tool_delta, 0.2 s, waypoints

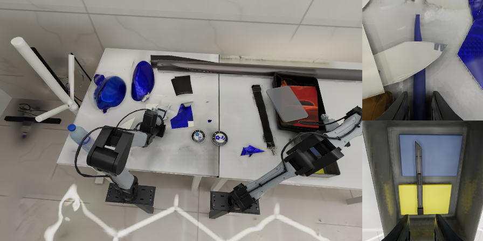R 619 806 333, 4 100 2, 100 -4 -6, 24. L -107 918 501, 23 72 66, 94 0 -33, 23. Camera 931, 0 87 50, 100 0 0

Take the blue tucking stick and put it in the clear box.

R500500500500502500501 L498500501500499500477
